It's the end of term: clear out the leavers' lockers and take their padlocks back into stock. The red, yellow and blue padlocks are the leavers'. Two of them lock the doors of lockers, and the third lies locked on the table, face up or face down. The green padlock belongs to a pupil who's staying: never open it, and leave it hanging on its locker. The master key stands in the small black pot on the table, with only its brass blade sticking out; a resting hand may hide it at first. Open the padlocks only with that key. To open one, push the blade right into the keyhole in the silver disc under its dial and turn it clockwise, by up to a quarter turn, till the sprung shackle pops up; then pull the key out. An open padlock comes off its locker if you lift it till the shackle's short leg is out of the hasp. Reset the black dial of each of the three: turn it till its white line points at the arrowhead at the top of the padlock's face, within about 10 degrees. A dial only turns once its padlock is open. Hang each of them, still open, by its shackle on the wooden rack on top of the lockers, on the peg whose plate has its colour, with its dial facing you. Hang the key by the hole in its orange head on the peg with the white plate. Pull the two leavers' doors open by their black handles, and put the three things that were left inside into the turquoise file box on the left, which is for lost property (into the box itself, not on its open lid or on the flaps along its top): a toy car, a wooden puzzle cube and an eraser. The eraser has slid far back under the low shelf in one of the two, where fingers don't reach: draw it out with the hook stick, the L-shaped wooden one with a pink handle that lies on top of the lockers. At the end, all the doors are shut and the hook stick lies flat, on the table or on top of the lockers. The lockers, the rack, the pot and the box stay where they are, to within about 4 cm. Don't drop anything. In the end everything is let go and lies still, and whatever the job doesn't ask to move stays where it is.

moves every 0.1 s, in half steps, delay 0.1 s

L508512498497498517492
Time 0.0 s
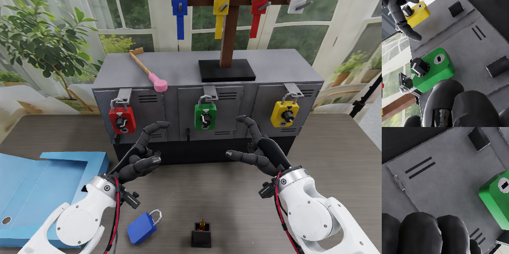C544 R530614351410530533470514406094e582611224 L486606338598488487513500599091e412612228

L519524497494498532492
L525524492494500537490
L526522494494500537493
L528520493496498536489
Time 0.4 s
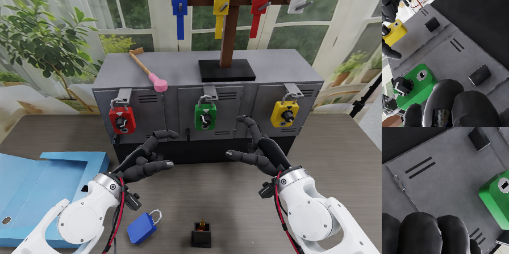C544 R530614351410530533470514406094e582611224 L489612338599510489510507599078e410611229

L527520491497498538492
L531524486497500538489
L533524485498500537492
L537530479498502537488
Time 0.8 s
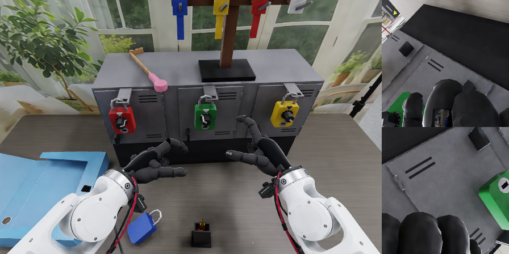C544 R530614351410530533470514406094e582611224 L494618336593537491505513599061e408610232

L541532475498502537491
L545538468501502538486
L550538461505502536490
L536522473503504519500
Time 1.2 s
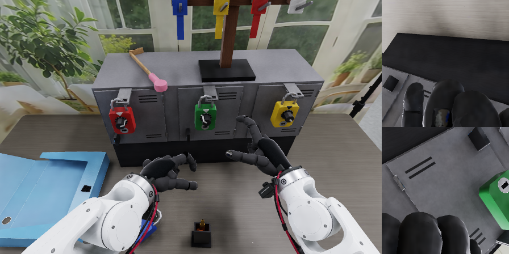C544 R530614351410530533470514406094e582611224 L501626331578562492500514599040e408610238

L534520469501506520490
L531532464506502533489
L537530454507504537492
L533524454505506536500
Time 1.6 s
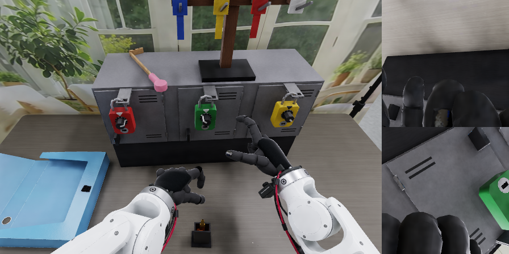C544 R530614351410530533470514406094e582611224 L507633325563577493498511599027e410610243

L526516458505508536500
L521512458506508535500e531510518
L515508459507506537500e538514505
L510510454505506536500
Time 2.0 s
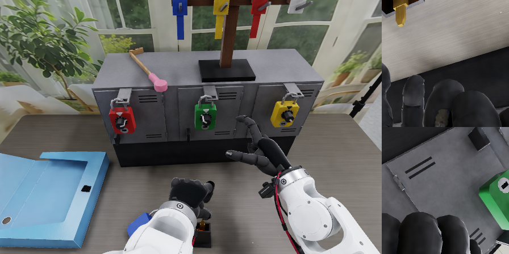C544 R530614351410530533470514406094e582611224 L510637317539592495499505600024e415611249

L511504472501504520500
L509502478502504517500
L503504479505504522500e527512491
L505506475503504523500e529512487
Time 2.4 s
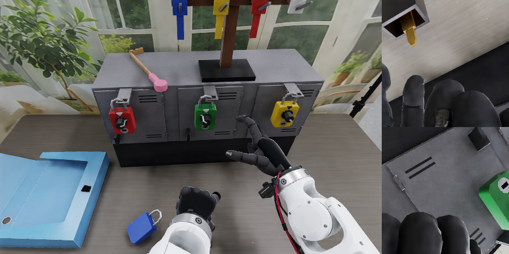C544 R530614351410530533470514406094e582611224 L511637312522598497501503600024e420613250

L503508480500502513500
L503506485500502509500
L502506486502502513500
L503504483503504514500
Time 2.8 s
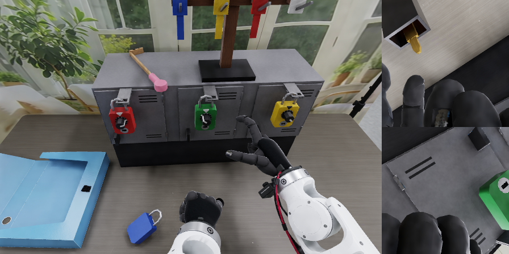C544 R530614351410530533470514406094e582611224 L511638309511599499502501600024e424614249

L503504483501504515500e522510477
L503504483501502515500e526512471
L502506486500500509500
L502506495
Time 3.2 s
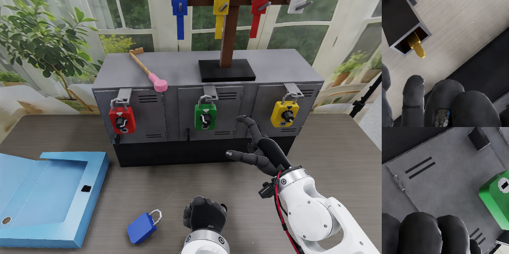C544 R530614351410530533470514406094e582611224 L511639306501600500503500600024e428616246

L501504497
hold
hold
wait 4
R512500492505500515478 L494510519
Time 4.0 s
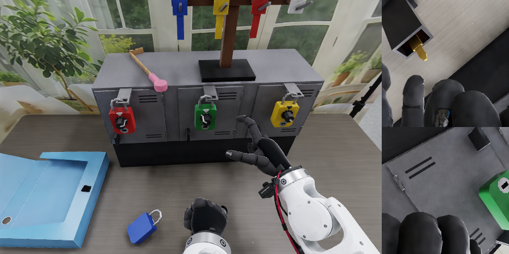C544 R530614351410530533470514406094e582611224 L511639305500600500504500600024e428616246

R524502481511498530478 L490518537
R534514478509498536473 L481522550
R535512480509500536481 L482522552e496498505
R535510480511500535475 L486534534e498502492
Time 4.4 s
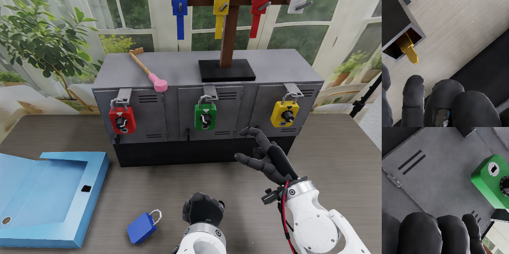C544 R534613347406507532469515406055e580612221 L510643312500600500505500600024e427615247

R532510479511500535482 L492546511
R532512479509500536488 L497532499497498499489
R530510480510498538495 L496512500498498501489
R530510480512498537500 L497502499500498500486
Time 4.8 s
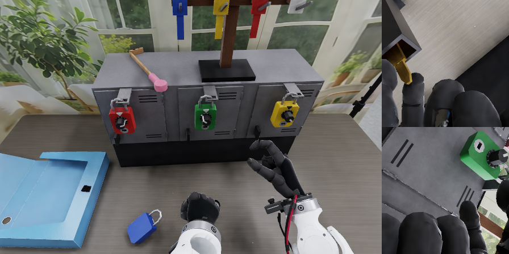C544 R541614342407479530466515407028e577613220 L509649314500600500504500600014e427616246

R528508481511498535500 L498500501500498500490
R515508490505500520500 L499472494
R502506499 L499444489
L502424495
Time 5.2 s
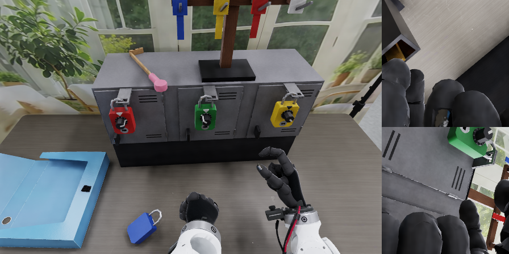C544 R545615339413460528464514408027e574614222 L508646313499600499503501600002e427616246

L503422501
L502424504
Re512496501 L506424508502502495500e529506494
Re513496503 L509422513504504494500e535508489
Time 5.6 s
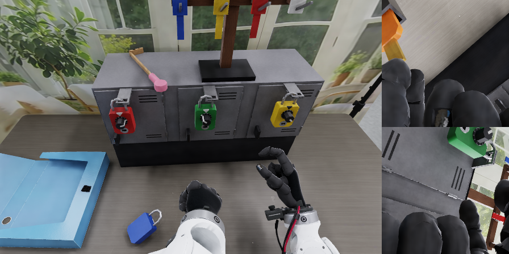C544 R545615340413460528464514408027e574614222 L509632312499600499504501600001e430616248

L506430512503502492500
L518444527502506486500
L532452545503512479500
L528456551505510479500e516498510
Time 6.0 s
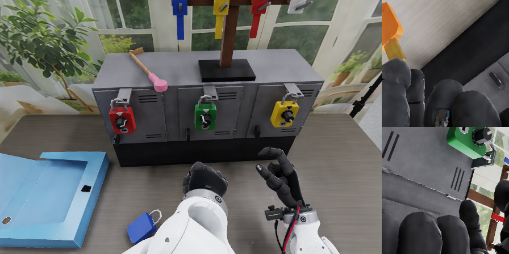C544 R545615339413460527464515408027e575614223 L513620316508600500510500600001e435616249

L526458552506510481500e518498509
L532462549503512479500
L528462551503510480500
L526460552505510479500
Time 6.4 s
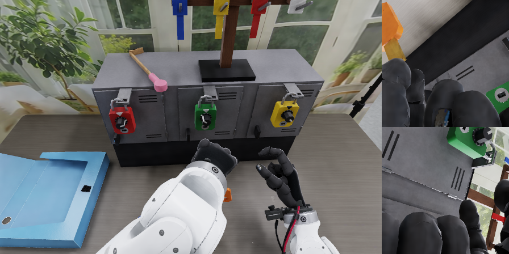C544 R545615339413460528464514408027e575614223 L520612325523597501519495598001e437615252

L528460551503512480500
Re513496503 L524464548503510483500
Re514496502 L515476533503504487500
L511482526502504490500
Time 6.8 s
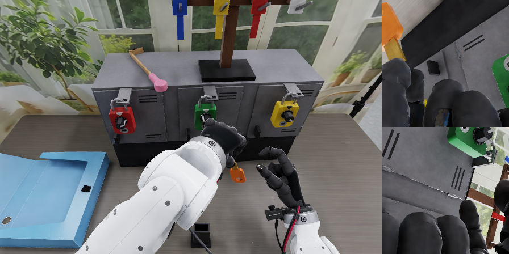C544 R545615340413460528464514408027e576614223 L526605334535593501526490596001e440614257

L514480524502506490500
L512478528503504492500
L509484522503504492500
L508486516501504493500
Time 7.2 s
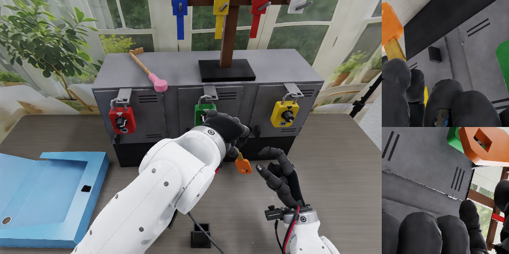C544 R545615339413460528464514408027e577613223 L529602338542591500529487595001e441613259

L505488513500502496500
L505486515502502495500
L507488514502502495500
L506490512502502495500
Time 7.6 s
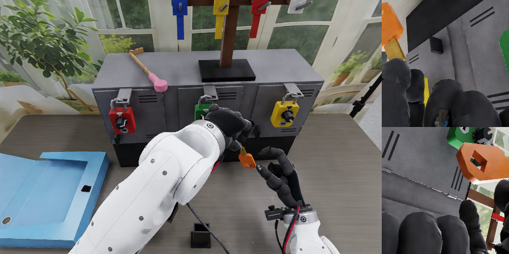C544 R545615339413460528464514408027e577613223 L531600341545589500530485594001e442613260

Re513496503 L505490511
Re513496503 L501494506
L499496503
L499496503
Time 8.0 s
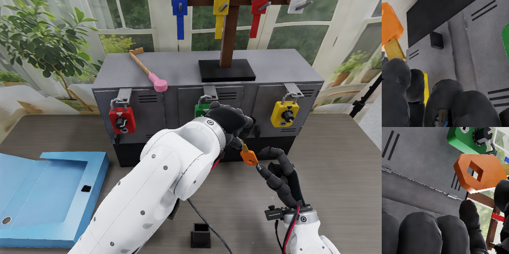C544 R545615339413460528464514408027e578613223 L532599342547588500531484594001e443612261

L499496503
L499496503
hold
hold
hold
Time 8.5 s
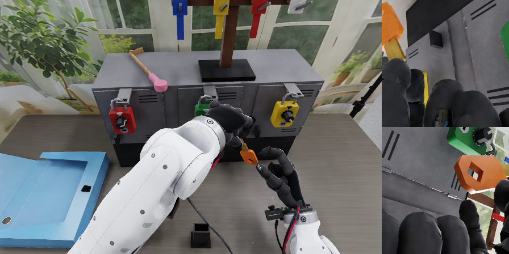C544 R545615339413460528464514408027e578613223 L532598342547588500531484594001e443612261

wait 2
R483488506496496502500
R465478511493494504500
R467478506496494502500
R479486502
R486492503
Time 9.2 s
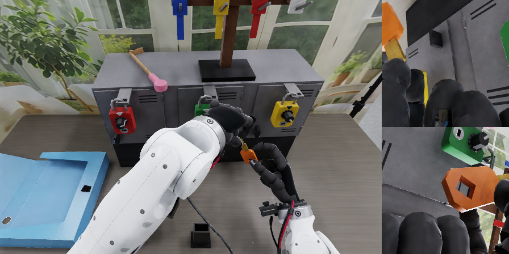C544 R540612341412460527466511406027e579613224 L532598342547588500531484594001e443612261

R485492501
R486494503
R490496503500500500475
R496496500502500499475
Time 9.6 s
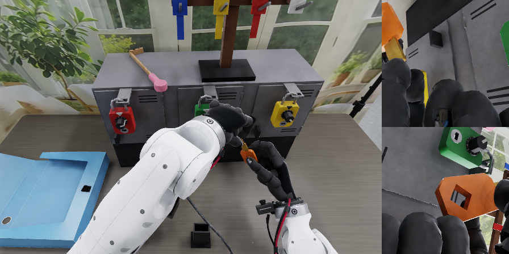C544 R538611342412460527467510406016e578613224 L532598342547588500531484594001e443612261

hold
hold
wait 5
L500500500500502500524
L500500500500502500524
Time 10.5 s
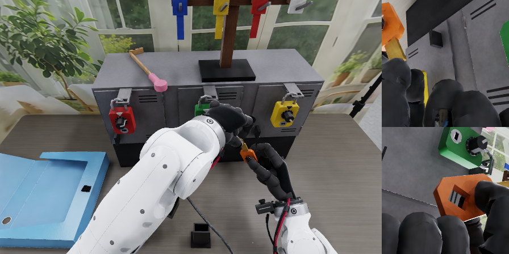C544 R538611342412460526467511406005e578613224 L532598342547588500531484594005e443612261

L498502501500500500513
hold
hold
hold
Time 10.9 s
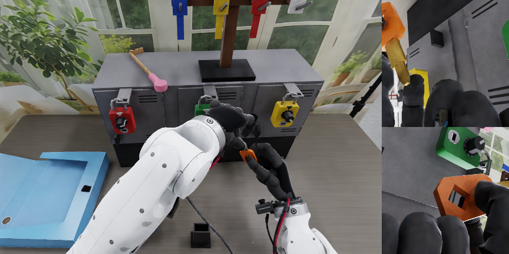C544 R538610342412460526467512406005e578613224 L532598342547588499531484594021e442612261

hold
L485474501
L470448499
L479448502
R526490489483500506499 L492472502
R550480479467498510499 L497490499
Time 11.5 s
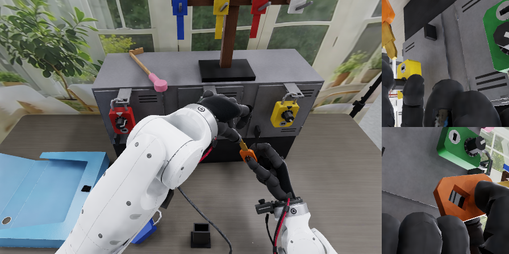C544 R539610342413459528466508406005e579612222 L528592342547588499531484594021e442611263

R557470467466496508499 L499492498
R556468465466494508499 L501494497
R555470467464494509499 L514500502515504503500
R554472470466496508499 L526504507531508509500
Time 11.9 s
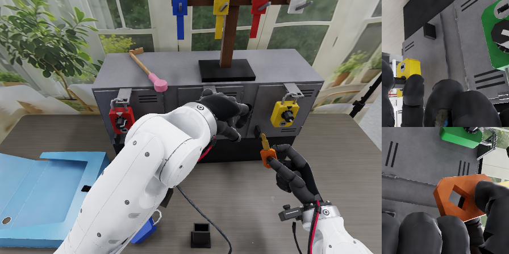C544 R551605337416460536469480407005e593602211 L528591343547588501531482593021e441611264

R550476475466498508499 L531516504533510512500
R549482477464498509499 L531518504533510512500
R546488484465498511499 L532514506535512511506
R544492489467498510499 L532516506533512512506
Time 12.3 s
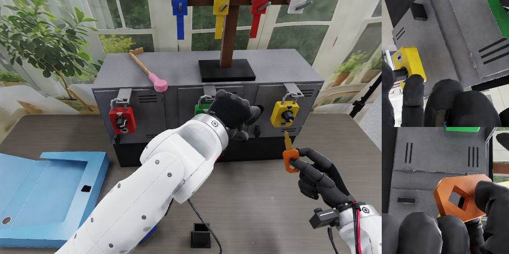C544 R561602333419464545474453416005e603588204 L534592345541588521539462584023e438611264

R539498493467500510499 L532516506533510512500
R538502499467502510499 L533516508535510511500
R533506503465502511499 L531516509535510511500
R529508508465502511499 L531516509533508512500
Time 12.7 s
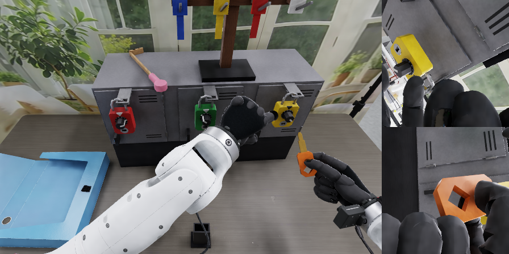C544 R569603332422470555479430432005e607581201 L540594347537583541548445568026e436610266

R521506510467502510499 L530514507533508512505
R517506512467504510499 L532514506535510511505
R512502514467504510499 L531516509535510511500
R506502517467502510499 L530516511535510511500
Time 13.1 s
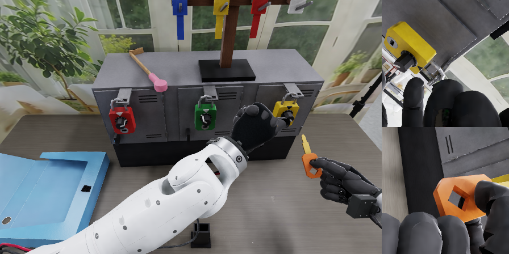C544 R573607333426479564486412454005e610578204 L546596348534573560556433549030e436608269

R500500518468502507499 L532514511534510510500
R497500520467504506499 L531514509534510510500
R489500519470502506499 L529514508530508511500
R488498517475502504499 L526512507525506510500
